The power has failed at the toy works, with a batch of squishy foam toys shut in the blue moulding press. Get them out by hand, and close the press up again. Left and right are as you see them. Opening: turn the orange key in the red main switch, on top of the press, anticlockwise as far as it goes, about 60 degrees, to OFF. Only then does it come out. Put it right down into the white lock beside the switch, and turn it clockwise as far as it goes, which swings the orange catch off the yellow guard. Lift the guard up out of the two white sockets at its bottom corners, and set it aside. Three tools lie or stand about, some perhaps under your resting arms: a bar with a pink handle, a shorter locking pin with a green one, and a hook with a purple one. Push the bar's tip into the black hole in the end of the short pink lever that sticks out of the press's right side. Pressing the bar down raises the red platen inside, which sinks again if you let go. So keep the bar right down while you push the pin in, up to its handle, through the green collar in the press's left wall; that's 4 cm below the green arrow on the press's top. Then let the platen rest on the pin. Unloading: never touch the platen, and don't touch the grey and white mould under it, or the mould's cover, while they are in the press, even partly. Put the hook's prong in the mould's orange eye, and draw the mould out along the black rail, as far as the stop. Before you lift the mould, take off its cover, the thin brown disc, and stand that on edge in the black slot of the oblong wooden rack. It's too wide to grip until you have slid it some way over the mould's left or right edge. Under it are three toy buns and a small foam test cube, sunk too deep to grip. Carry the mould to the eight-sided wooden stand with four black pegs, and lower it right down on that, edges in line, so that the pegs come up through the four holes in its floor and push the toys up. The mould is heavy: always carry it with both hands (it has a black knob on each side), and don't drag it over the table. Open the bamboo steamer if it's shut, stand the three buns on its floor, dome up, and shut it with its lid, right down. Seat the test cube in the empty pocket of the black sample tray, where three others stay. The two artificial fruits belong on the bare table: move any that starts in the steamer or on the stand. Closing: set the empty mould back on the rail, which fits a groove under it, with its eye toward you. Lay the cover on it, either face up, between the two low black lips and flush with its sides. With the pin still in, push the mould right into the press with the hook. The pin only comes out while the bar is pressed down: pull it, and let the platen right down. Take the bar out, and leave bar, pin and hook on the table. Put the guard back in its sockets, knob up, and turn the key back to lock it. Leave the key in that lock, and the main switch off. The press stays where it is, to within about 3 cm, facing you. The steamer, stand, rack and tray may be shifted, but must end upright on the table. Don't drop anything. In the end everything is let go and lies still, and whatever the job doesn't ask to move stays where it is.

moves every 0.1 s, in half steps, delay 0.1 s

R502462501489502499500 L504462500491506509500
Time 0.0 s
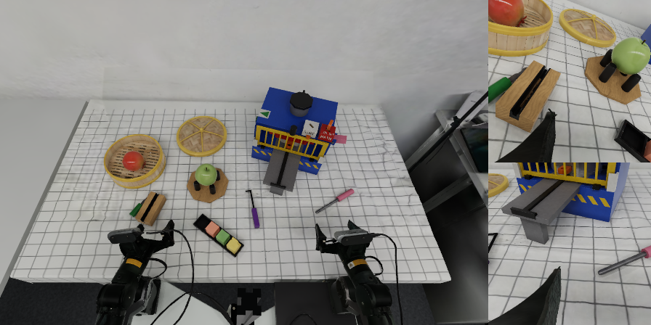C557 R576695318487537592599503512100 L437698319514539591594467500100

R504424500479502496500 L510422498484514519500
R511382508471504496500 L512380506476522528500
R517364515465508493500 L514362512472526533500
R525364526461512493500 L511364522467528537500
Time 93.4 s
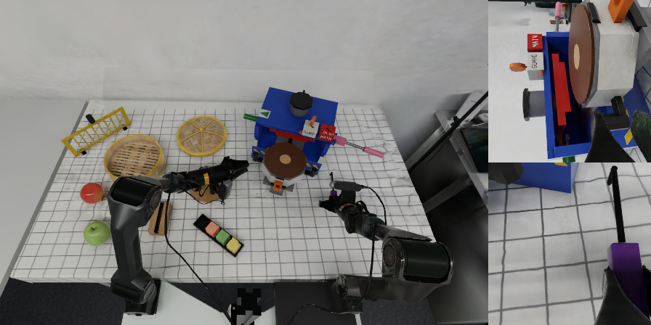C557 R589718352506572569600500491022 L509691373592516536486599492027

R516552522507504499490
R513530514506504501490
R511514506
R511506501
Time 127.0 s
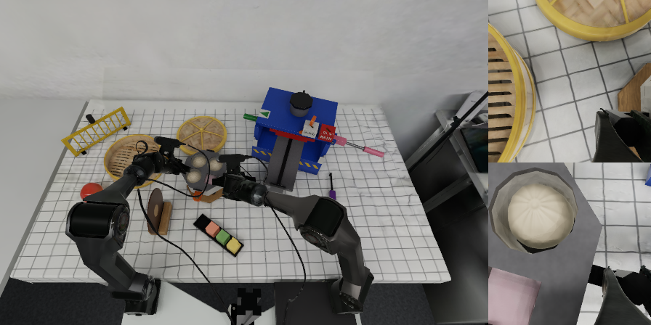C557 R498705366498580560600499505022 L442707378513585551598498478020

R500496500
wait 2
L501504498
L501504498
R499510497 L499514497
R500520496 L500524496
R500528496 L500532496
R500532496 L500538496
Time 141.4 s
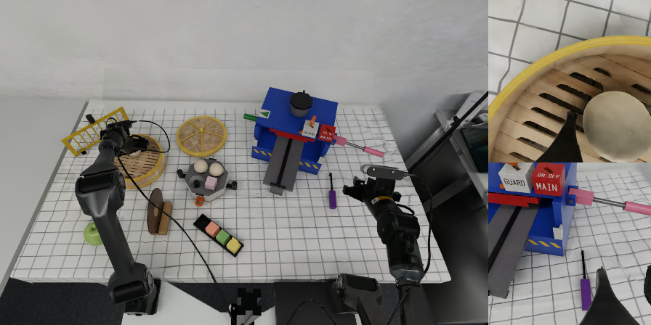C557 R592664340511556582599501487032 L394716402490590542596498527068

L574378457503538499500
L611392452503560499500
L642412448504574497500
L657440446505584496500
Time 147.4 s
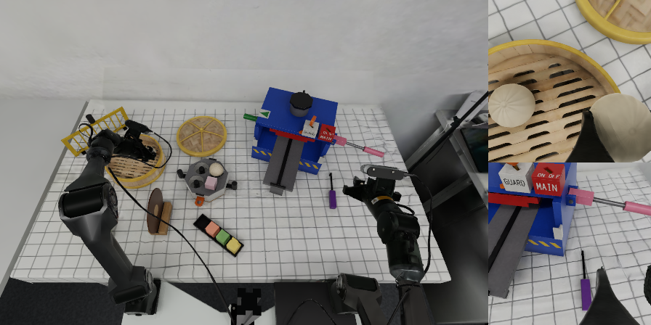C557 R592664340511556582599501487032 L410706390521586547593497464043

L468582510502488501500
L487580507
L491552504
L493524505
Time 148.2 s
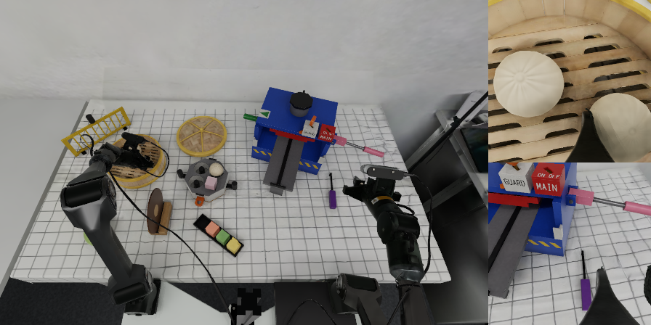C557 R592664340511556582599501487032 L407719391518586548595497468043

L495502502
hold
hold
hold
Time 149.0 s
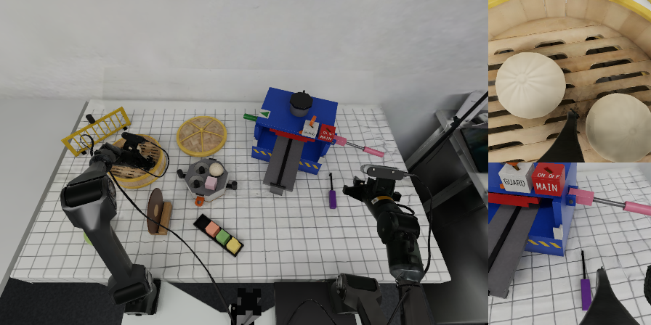C557 R592664340511556582599501487032 L407719391518586548595498468068

L498462490
L497424480
L532398469496504500500
L569388464495506502500
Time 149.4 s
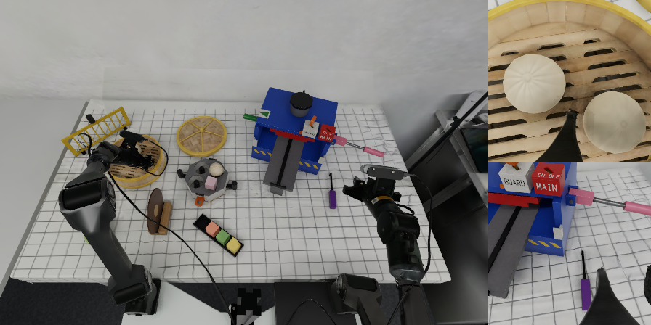C557 R592664340511556582599501487032 L408709389518586548595498468068

L611406461491508504500
L642424461489510503500
L656450460487510504500
L658466456485510503500
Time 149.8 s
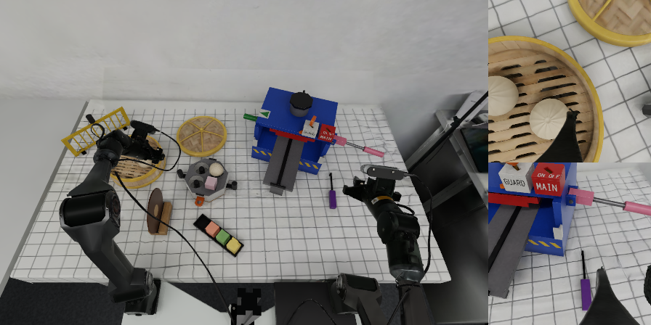C557 R592664340511556582599501487032 L428697385520588544593498463068

L658486456486510506500
L655496457487508507500
L653506462489508508500
L650512468490508506500
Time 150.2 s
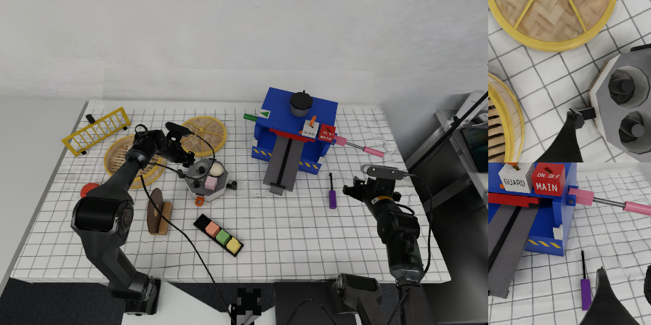C557 R592664340511556582599501487032 L456696379520591536590497457068

L627518474490506506500
L602524477492504507500
L555516486495502506500
L521506495
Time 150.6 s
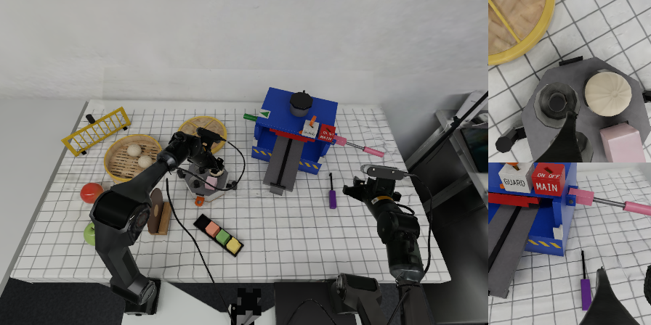C557 R592664340511556582599501487032 L476700375520593531588497453068

hold
L495498502
L493498501
L493498501
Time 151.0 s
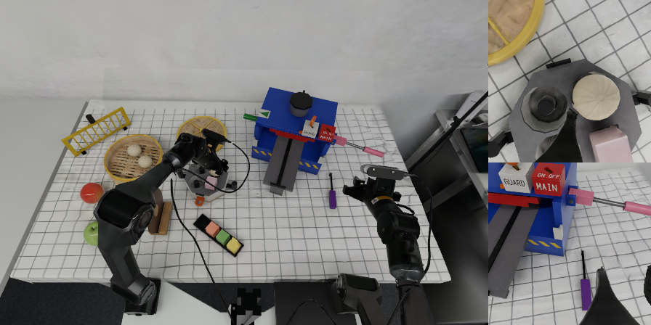C557 R592664340511556582599501487032 L477700375520593530588497453068

L495498502
L495500502
hold
hold
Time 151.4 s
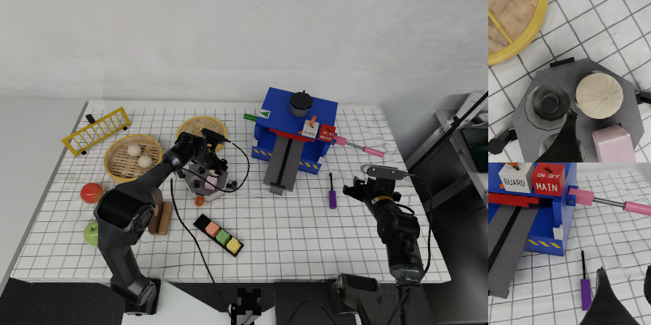C557 R592664340511556582599501487032 L476699375518593531588498453068

hold
L504530509
L506558519500498500500
L509574525
L509576525
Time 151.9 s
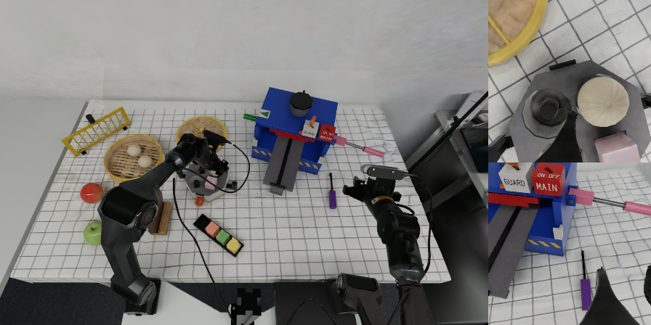C557 R592664340511556582599501487032 L477706377518594530588498453068

L508548515
L504522509
L501504503
hold
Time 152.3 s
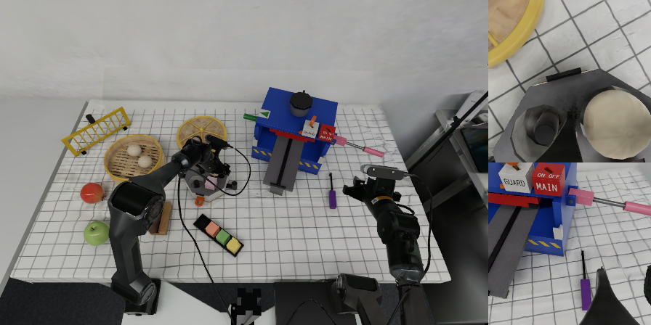C557 R592664340511556582599501487032 L478712379518594530589498454068

hold
L502502501503500499469
L500500500501500498469
L500500500501500498483
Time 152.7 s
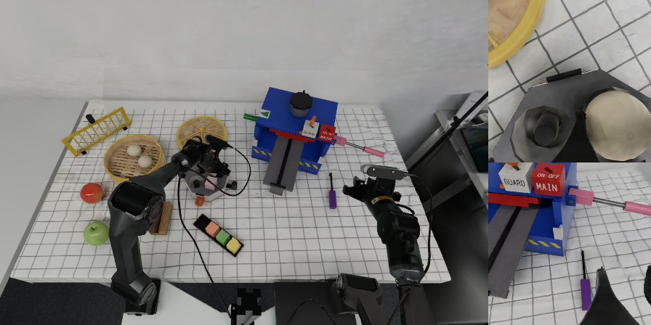C557 R592664340511556582599501487032 L478713379518594531589498454043

L500500500501500498495
L500498500500500500495
L500498500500500500495
L500498500500500500505
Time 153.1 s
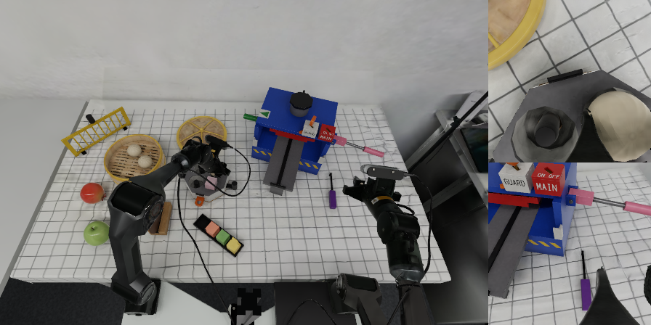C557 R592664340511556582599501487032 L478713379518593531589498454043

hold
L492462498500498500500
L485426499
L435420504500482500500
L392428513503470499500
L356450517503460499500
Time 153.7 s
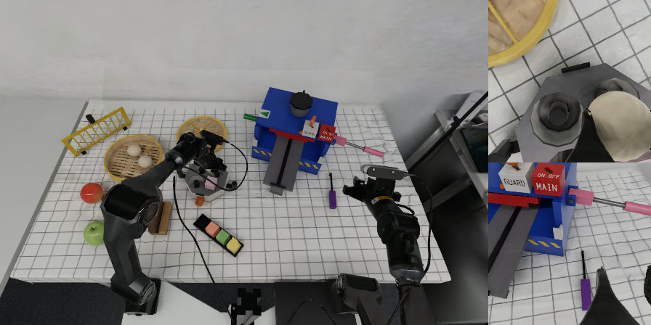C557 R592664340511556582599501487032 L466702380515593533593498463043

L344468513500458500500
L342476508498458499500
L344476509498458499500
L344478509500458500500
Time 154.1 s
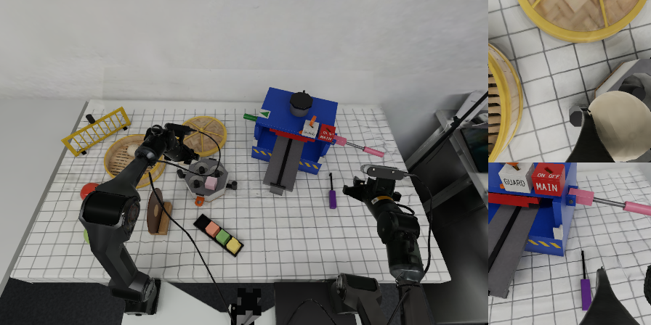C557 R592664340511556582599501487032 L442698381507593535599499484043

L347480508500458500500
L350484512501458498500
L349488516503458499500
L351512517501458498500
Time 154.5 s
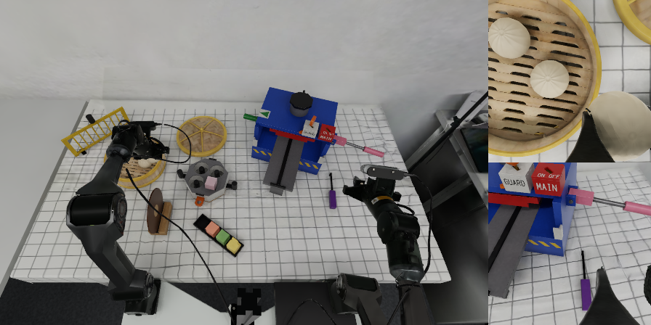C557 R592664340511556582599501487032 L416696382498593536600499509043

L354534516499458497500
L368554515499462497500
L383566518503466499500
L425570519504478500500
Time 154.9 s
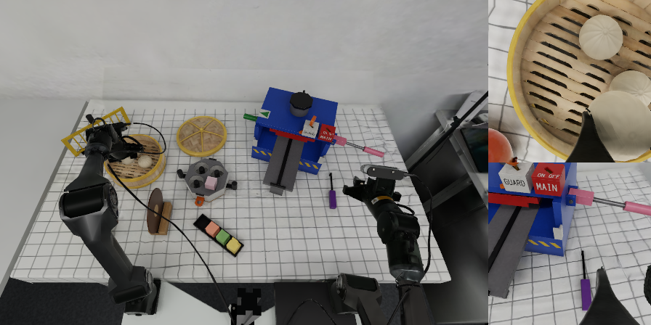C557 R592664340511556582599501487032 L393705382491594532595499530043

L459570517504488500500
L482568513504496500500
L495570509
L501548507
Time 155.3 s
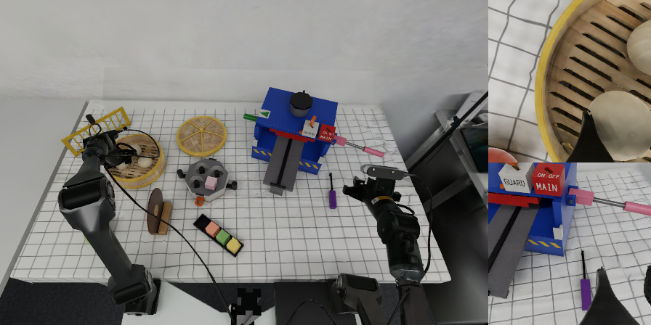C557 R592664340511556582599501487032 L388716383489594533594499535043

L503524508
L503506508
L503502508
L501500507
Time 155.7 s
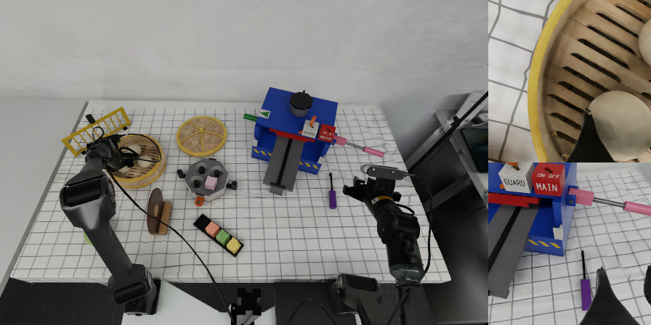C557 R592664340511556582599501487032 L388719383489594533593499535043

L503502506
L502502505
L500500504
L501500503
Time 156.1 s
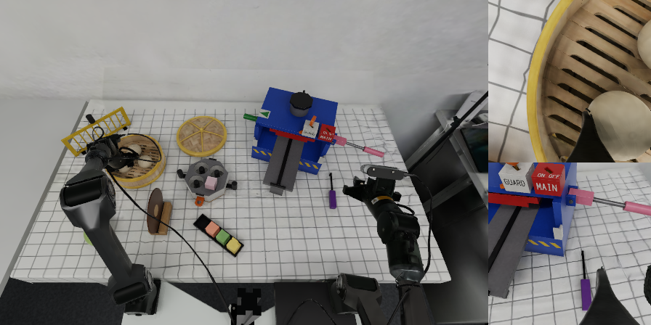C557 R592664340511556582599501487032 L388719383489593534594498535043

hold
R458512507496486495520 L499500502500498500526
R417526516492470494520 L499500502500498500526
R378538522489456492510 L500500500500498500515
R361550529486448488500
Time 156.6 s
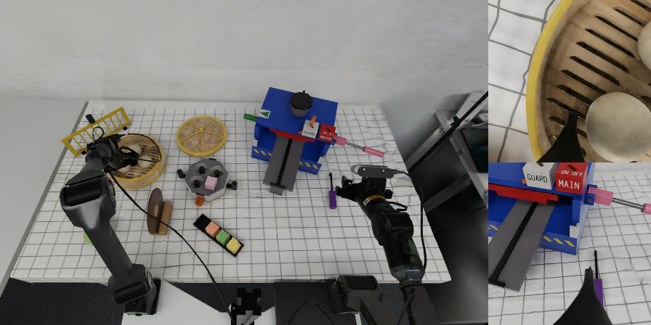C557 R580665342500557582600499501052 L388719383489593534593498535068

R351558531482444486500 L502464492
R347556530482442486500 L505428487
R345550530484440487500 L530398498504506500500
R342546530486440488500 L555384511508512502500
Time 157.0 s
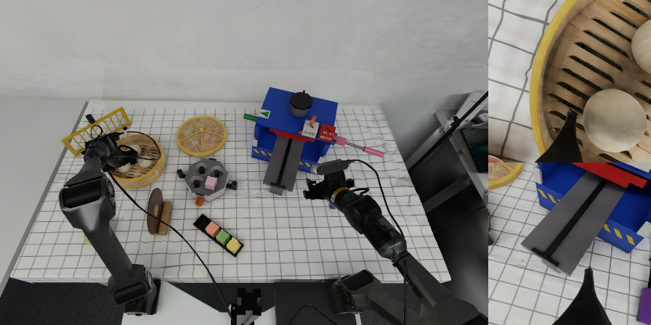C557 R556675348479567571594493534052 L389712383489593535593498536068

R340550529486440488500 L593404537512520502500
R341548528486440488500 L618428555513526500500
R341548528486440488500 L630460566515530501500
R340548525486438488500 L635480570517530502500
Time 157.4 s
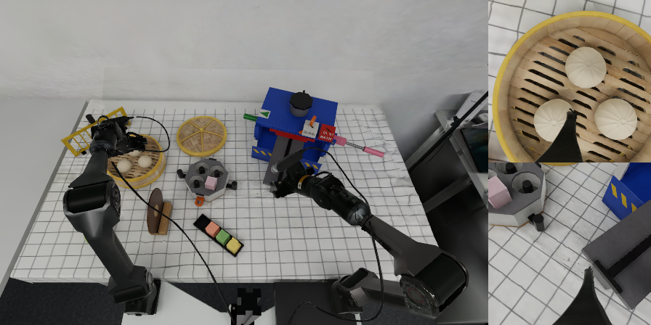C557 R530683354461574555576492564052 L405699393493589544597496522068

R342550521486438488500 L636500573520530501500
R342552517482438486500 L635514579520528501500
R346552514482438486500 L632522580520528501500
R348552511481438485500 L632522580521528502500
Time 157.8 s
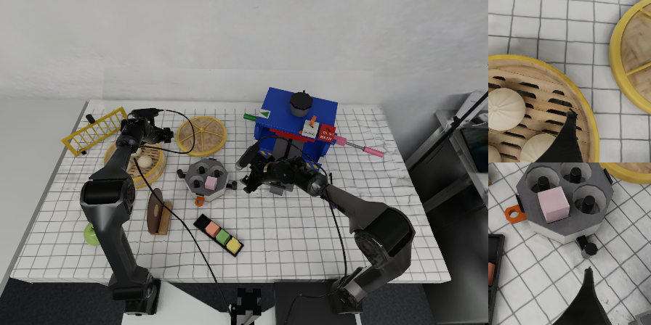C557 R503690361451580534550494587052 L428701406502584554600495505068

R373544506483446489500 L628524578521528504500
R394538499485454490500 L627524577521528504500
R441526492489472492500 L606520564518524505500
R473516486492484494500 L587516554516522504500
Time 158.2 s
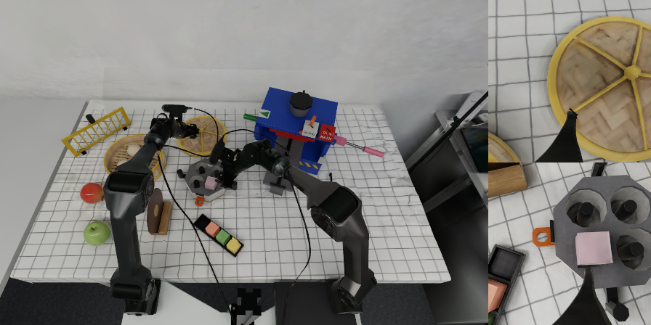C557 R484696364448584515526499597052 L451707421512578562599495488068

R492510485495492497500 L549508532512514504500
R498506487496496498500 L519500516507508504500
R498506487 L503496506
R498506487 L498494504
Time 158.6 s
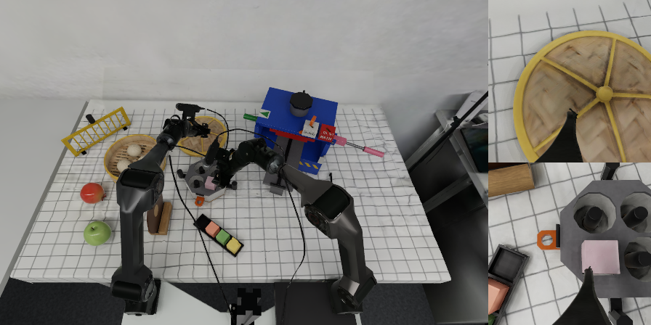C557 R484696364449585514524499597052 L455708424513576564599496484068

R499506488 L499494502
R500504491 L499494502
R501504494 L499496502
R502504496 L499496502
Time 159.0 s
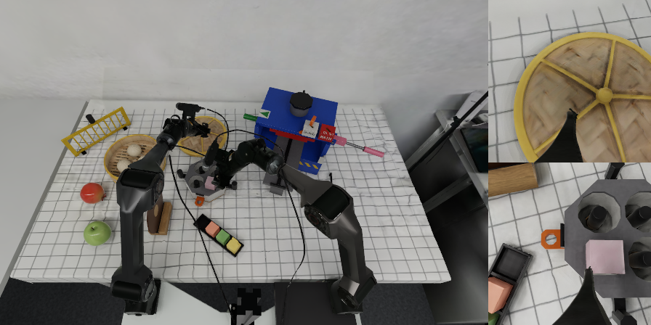C557 R484697363449585513523500597052 L456708424513576564599497483068

R501504498
hold
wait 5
R487528500 L503514511500500500468
R471554499 L506526523500500500468
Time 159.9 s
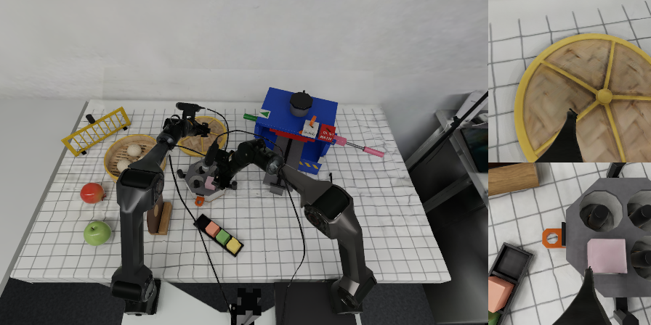C557 R483699362449585511523501597052 L456708425514575565598497483047

R462568503 L509540530500500500482
R461566509 L509548530
R474538511 L509550530
R485510512 L511546531
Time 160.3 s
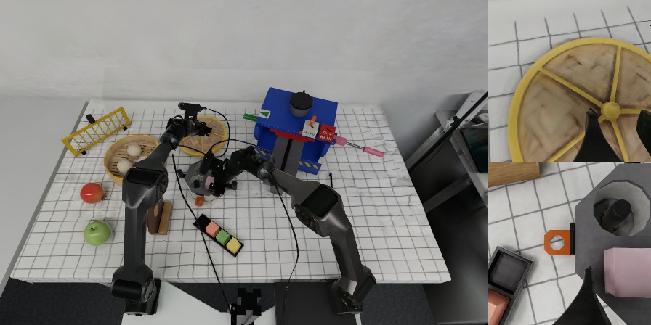C557 R479711361451587509523502597052 L457715431513575565598497483037

R491490513504502505500 L510530519
R491486513504502505500 L507518504
R494488511 L505510496
R496494507 L505508496
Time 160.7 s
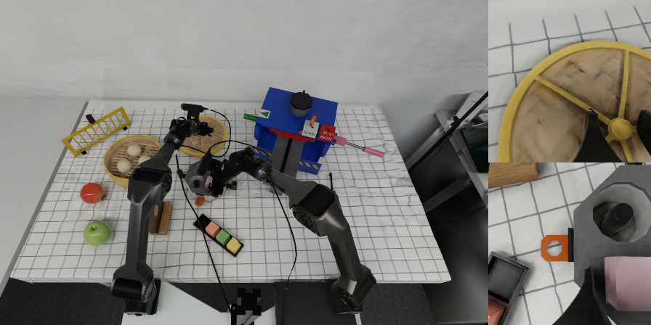C557 R478709362449586511523501597052 L457717433513574566598498483037

L505508496
L504508493
L504510493
L503508495
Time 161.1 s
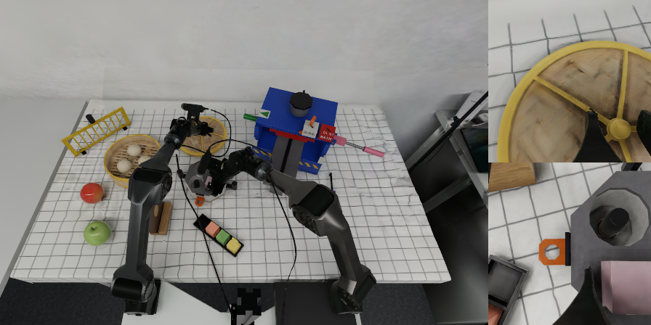C557 R478709363449585512523501597052 L458717433514574565598498482037

L502506496
L499506497
L498504499
hold
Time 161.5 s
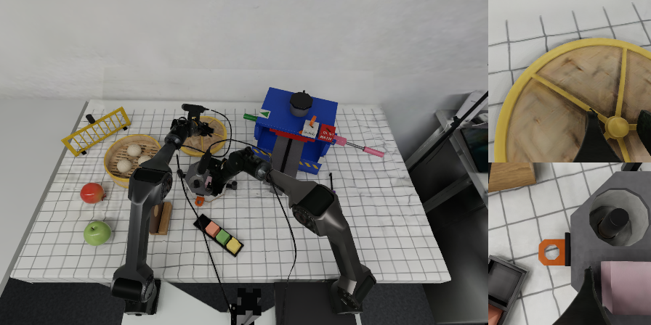C557 R477709363449585512523501597052 L458717432513575565598497483037

hold
hold
hold
R501500498500500500474 L500498500500500500464
R501500498500500500474 L499496502500500500464
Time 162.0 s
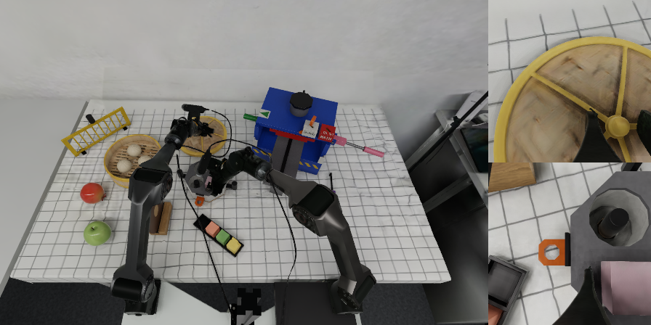C557 R477709363449585512523501597040 L458718432513575565598497483021

R503500499500500500486 L499498502500500500479
R503500499500500500494 L499496502502500501486
R501470494500502500494 L498460499502500501486
R500440491500502500494 L498424499500500500486
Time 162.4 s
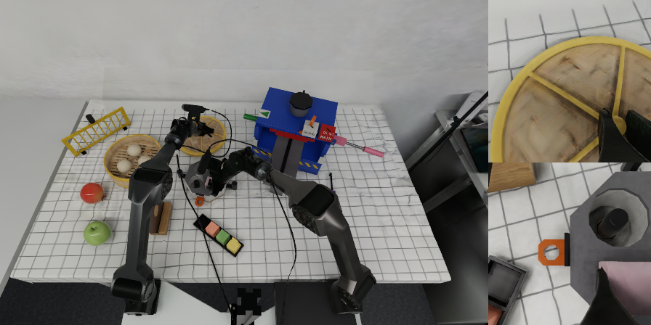C557 R478709363449585512524501597032 L458718432513576564598497482015

R493420453500516500504 L497390496
R484408415499528502500 L498358499
R475444383499540502500 L463356481512490499490
R472488372499546502500 L427368458514484498490
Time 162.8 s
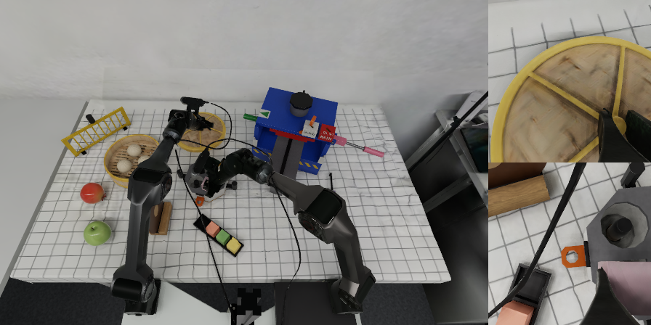C557 R475697351451585517537502593032 L457703430513578562598497483015

R476538386500544500500 L392398435514476498490
R478568399502540501500 L367420426516472499490
R486572436504528502500 L358440422516470499490
R492566469504518505500 L356452421518470500490
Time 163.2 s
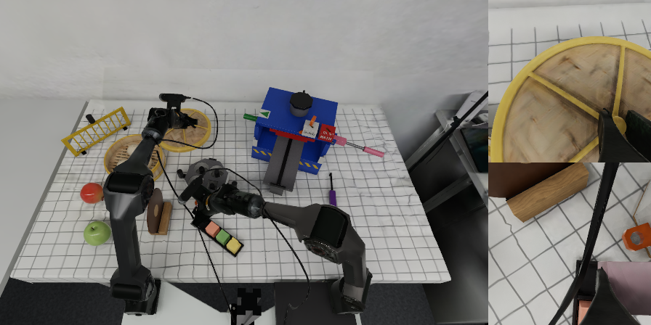C557 R471706332458586528557501582032 L438692416503576565600498497015

R496540495503508504500 L359470420520470501490
R500524504 L361484421520470501490
R501508503 L363502422520470501490
R501504503 L364512423520472501490
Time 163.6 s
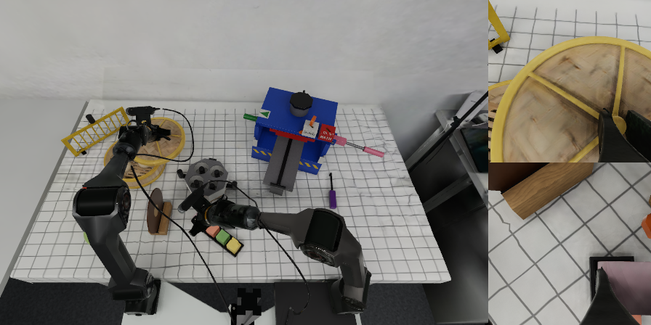C557 R471711331457585530560502580032 L414693400491573568599499515015

R503504504 L383516434517476502490
R503504504 L403516447517480502490
R503504504 L441514474514488503490
R502504501 L470516493514494503490
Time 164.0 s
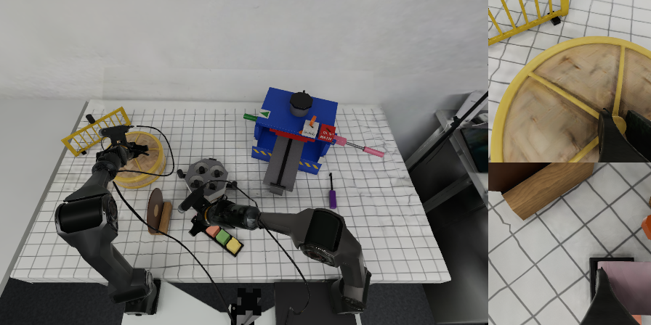C557 R471711331457585530560502580032 L397700388483571568596498527015

R502504501 L488502505512498504490
L491494509510498503490
L492492516505498503490
L490492524
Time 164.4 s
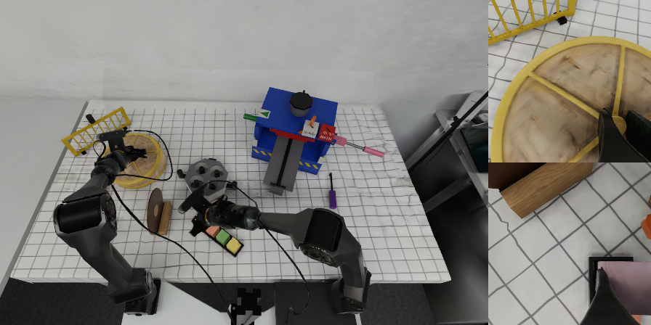C557 R471712331458585530559501580032 L397701388482569571596497527015

L489494530
L490494533502500501490
L491498529496500500490
L491500527491500500490
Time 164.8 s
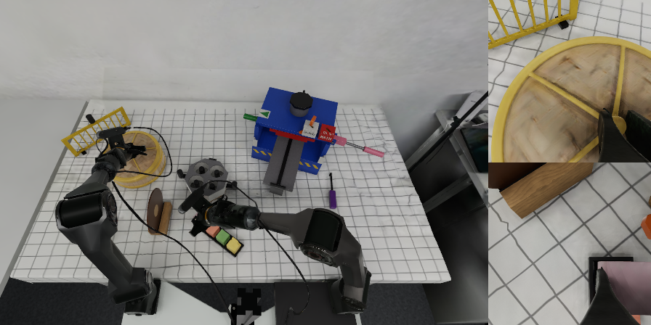C557 R471712331458585530559501580032 L396702393482569570596497528015

L491504522488500498490
L493508519486500497490
L495508513489500499490
L496508507
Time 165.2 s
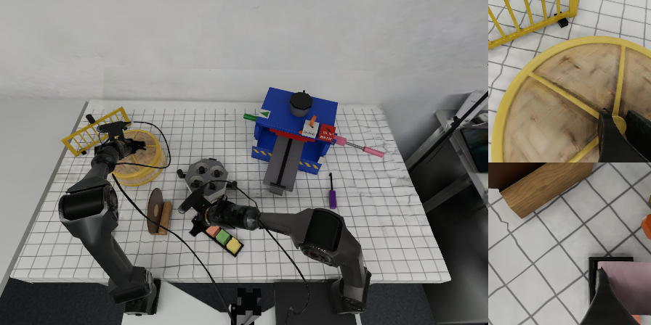C557 R471712331458585530560501580032 L395703395483575564596498528015

L498502504
hold
hold
R503520504 L499500502500500500520
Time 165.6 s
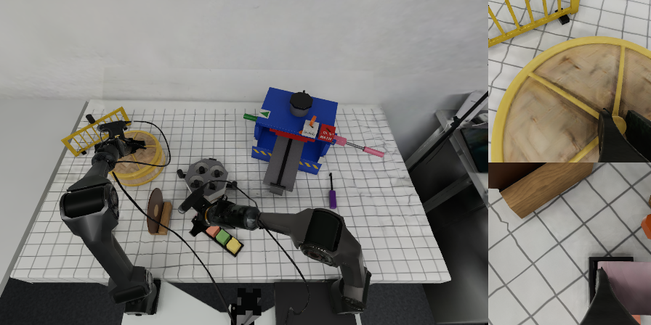C557 R471712331458585530560501580032 L395703396483575564596498528015

R504540505 L499500502500500500520
R504548505 L499500502500500500515
R503544504501502498500
R501534503
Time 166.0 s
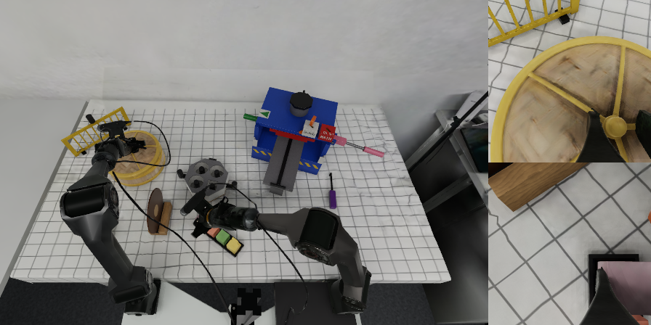C557 R472719331458586530560501580032 L395703396483575564596498528034

R499528502
R498516499
R498508499
hold
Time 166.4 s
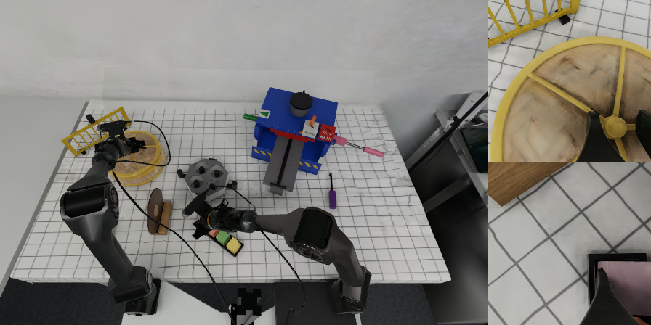C557 R472722332458585531560500580032 L395703396483575564596498528034

hold
R499502497500500500515 L513470475500502500500
R499502497500500500515 L525440448498504499500
R505468494500500500509 L575438431492520498500
